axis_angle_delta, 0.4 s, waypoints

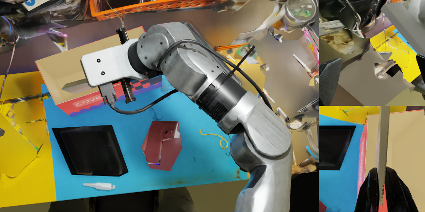R 309 39 103, -12 60 -79, 94 34 11, 7. L 160 354 254, 70 -40 -59, -47 -88 4, 82. Camera 134 6 846, 17 -9 -98, 0 -100 9

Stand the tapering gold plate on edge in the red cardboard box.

right position: 0.0 -0.2 -0.6; rotation: -0.98 -0.07 0.20 0.9; gripper: 0.0
left position: 0.0 0.0 0.0
